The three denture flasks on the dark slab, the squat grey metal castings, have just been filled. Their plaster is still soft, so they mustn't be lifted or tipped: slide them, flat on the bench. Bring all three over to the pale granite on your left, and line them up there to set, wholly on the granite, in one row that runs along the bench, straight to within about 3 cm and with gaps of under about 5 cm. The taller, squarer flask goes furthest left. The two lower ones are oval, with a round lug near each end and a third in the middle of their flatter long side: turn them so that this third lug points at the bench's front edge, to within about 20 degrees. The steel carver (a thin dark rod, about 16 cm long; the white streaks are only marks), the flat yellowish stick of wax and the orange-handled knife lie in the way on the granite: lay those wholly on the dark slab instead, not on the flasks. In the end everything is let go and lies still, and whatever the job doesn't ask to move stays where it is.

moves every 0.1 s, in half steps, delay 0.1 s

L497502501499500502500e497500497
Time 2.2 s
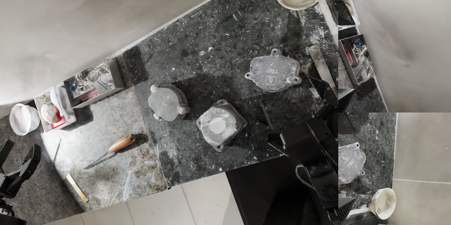C618 R475669256458554572587502549103e539602138 L314640221503559581600499497103e383634139

L487506502495502509500e488496492
L475512504487506519500e474492482
L461520507480508527500e459486473
L452524510477510534500e450480463
L447528513472516543500e441472458
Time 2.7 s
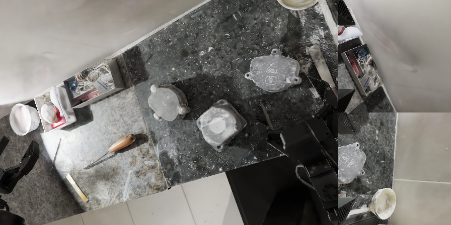C618 R475669256458554572587502549103e539602138 L306643223494567574598518492103e376631134

L445532517468520548500e432462452
L446536521467526552500e424452452
L451542523465532556500e420442450
L459550526464538559500e419432454
L472560524464546559500e417422460
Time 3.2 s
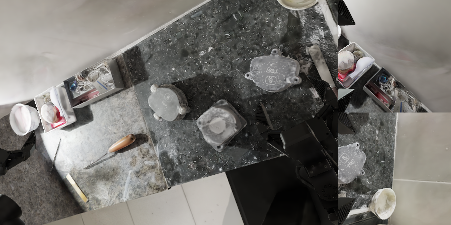C618 R475669256458554572587502549103e539602138 L293650229475577559577553465103e360620125

L487574519463552555500e416412468
L501588504463558550500e418404479
L515600488463564544500e423398490
L524612464461566537500e427394502
L529618436460566528500e433392514
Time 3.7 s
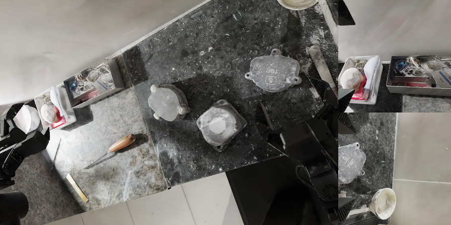C618 R475669256458554572587502549103e539602138 L293672233467578553511559420103e339595120

L530618404458566521500e442392526
L523608376457564514500e449396537
L517594351455560507500e458402547
L503572336456554504500e466408554
L494550328456548499500e473416558
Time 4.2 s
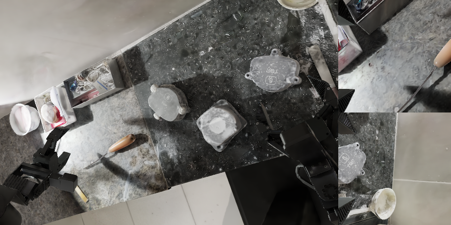C618 R475669256458554572587502549103e539602138 L302697202487592537457528414103e326571129

L478520335459540496500e480424561
L474502342462534495500e487436561
L471490349463526495500e493446555
L467476378469520497500e497456550
L470472404473514497500e500466542
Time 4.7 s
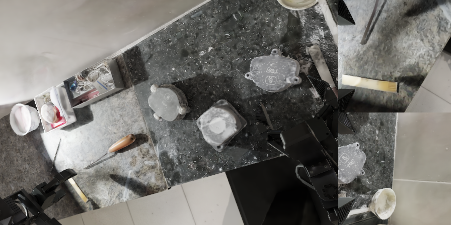C618 R475669256458554572587502549103e539602138 L297697166499600510435506424103e323556141

L476476430480510497500e499478532
L484484462489506500500e501486520
L493494483e501494509
L500498494
hold
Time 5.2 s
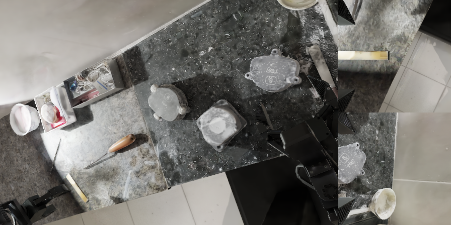C618 R475669256458554572587502549103e539602138 L293694157500600500432500427103e323552147

hold
hold
hold
L501504503500500500460
L501508503500500500460
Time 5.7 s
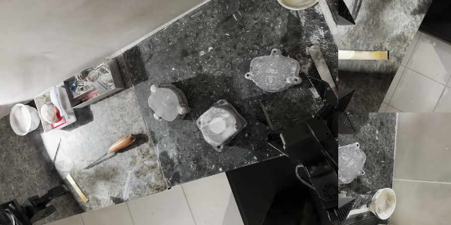C618 R475669256458554572587502549103e539602138 L293694157500600500432500427099e323552147

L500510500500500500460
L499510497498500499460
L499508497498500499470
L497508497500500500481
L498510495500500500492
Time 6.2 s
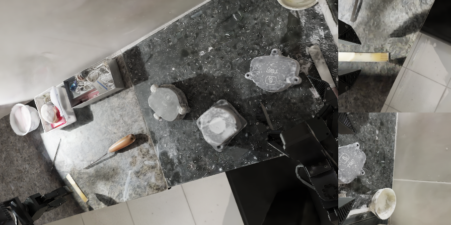C618 R475669256458554572587502549103e539602138 L293696158500600501432500427042e322554147

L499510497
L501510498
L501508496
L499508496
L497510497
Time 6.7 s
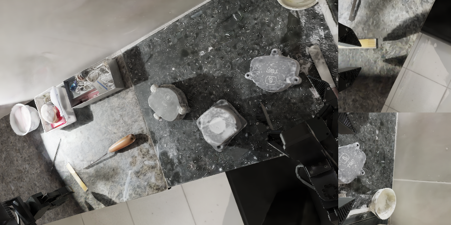C618 R475669256458554572587502549103e539602138 L293698158500600501432501427037e322556146

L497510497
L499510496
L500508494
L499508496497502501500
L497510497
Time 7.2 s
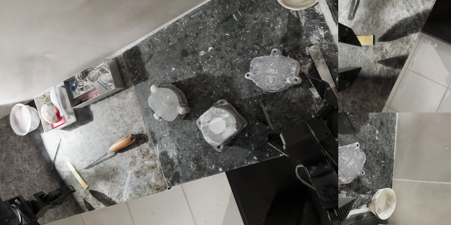C618 R475669256458554572587502549103e539602138 L293700158500600500431500427037e322558146

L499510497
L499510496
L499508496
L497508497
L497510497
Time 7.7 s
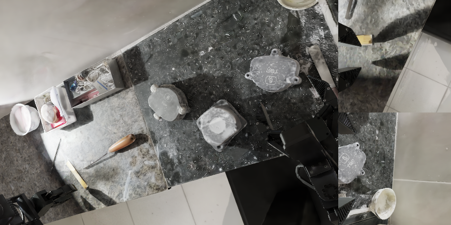C618 R475669256458554572587502549103e539602138 L293702159500600500431500428037e322560147

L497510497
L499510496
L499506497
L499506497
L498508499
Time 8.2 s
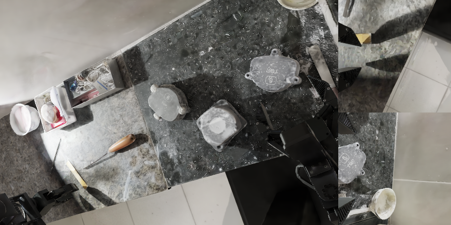C618 R475669256458554572587502549103e539602138 L293704158500600500431500427037e322562148

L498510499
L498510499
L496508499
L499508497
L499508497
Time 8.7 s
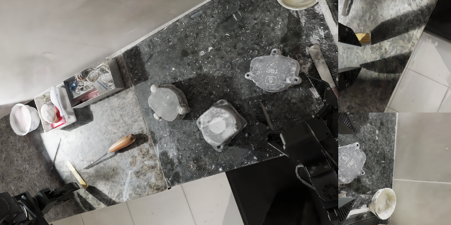C618 R475669256458554572587502549103e539602138 L293706159500600500431500427037e322563149

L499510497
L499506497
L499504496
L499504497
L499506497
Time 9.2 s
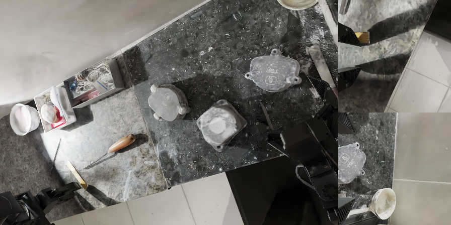C618 R475669256458554572587502549103e539602138 L293707159500600500431500427037e322565150

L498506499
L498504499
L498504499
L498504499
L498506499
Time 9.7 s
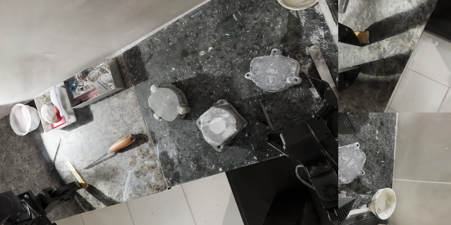C618 R475669256458554572587502549103e539602138 L293708159500600500431500427037e322566151

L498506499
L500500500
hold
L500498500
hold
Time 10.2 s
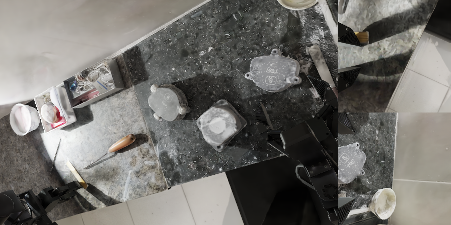C618 R475669256458554572587502549103e539602138 L293709159500600500431500427037e322566152

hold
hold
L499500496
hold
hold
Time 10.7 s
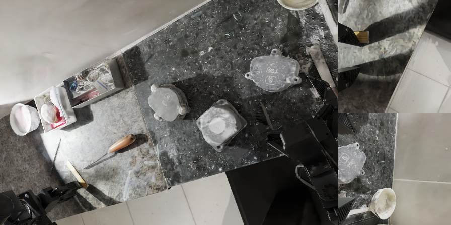C618 R475669256458554572587502549103e539602138 L293708159500600500431500427037e322565150

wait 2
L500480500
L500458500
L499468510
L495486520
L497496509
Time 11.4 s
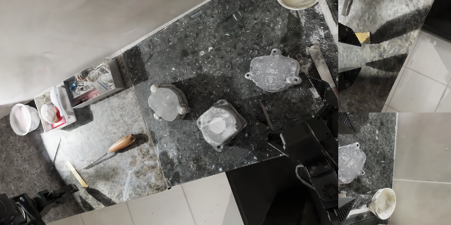C618 R475669256458554572587502549103e539602138 L293703159500600500431500427037e322561149

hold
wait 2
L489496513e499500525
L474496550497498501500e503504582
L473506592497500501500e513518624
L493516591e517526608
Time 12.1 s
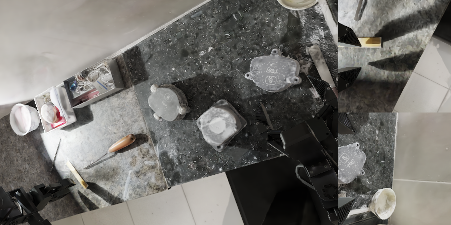C618 R475669256458554572587502549103e539602138 L290702166500600501434500425037e322562155

L506516536e511518553
L504508499
L501502496
hold
hold
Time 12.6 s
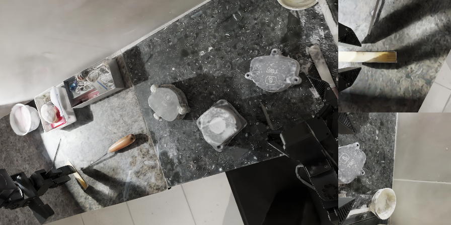C618 R475669256458554572587502549103e539602138 L290704174500600499432499427037e324565167

L500504500
L502508501502502501500
L502510501
L505510498
L503510497
L500510500
